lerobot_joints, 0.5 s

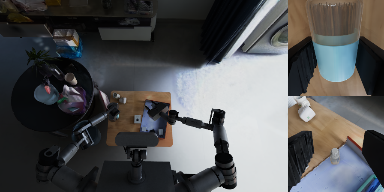R joints -5 54 19 -80 3 34 61, 490 -81 175, 60 49 -64, 64 -77 1, 58. L joints 1 82 -40 -35 -36 66 -128, 427 212 38, -1 0 -100, 99 -15 -1, 41. Camera 63 -20 1529, 35 -1 -94, 2 -100 1
{"right_j1.pos": -4.5, "right_j2.pos": 54.0, "right_j3.pos": 18.6, "right_j4.pos": -79.7, "right_j5.pos": 2.7, "right_j6.pos": 33.8, "right_j7.pos": 61.0, "right_grip.pos": 80, "left_j1.pos": 1.0, "left_j2.pos": 82.2, "left_j3.pos": -40.0, "left_j4.pos": -34.6, "left_j5.pos": -36.4, "left_j6.pos": 66.3, "left_j7.pos": -128.5, "left_grip.pos": 57}

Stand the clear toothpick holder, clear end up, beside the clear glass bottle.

{"right_j1.pos": -3.2, "right_j2.pos": 52.6, "right_j3.pos": 17.0, "right_j4.pos": -80.3, "right_j5.pos": 7.9, "right_j6.pos": 31.8, "right_j7.pos": 60.3, "right_grip.pos": 80, "left_j1.pos": 5.8, "left_j2.pos": 77.9, "left_j3.pos": -36.7, "left_j4.pos": -51.1, "left_j5.pos": -28.8, "left_j6.pos": 70.2, "left_j7.pos": -129.0, "left_grip.pos": 0}
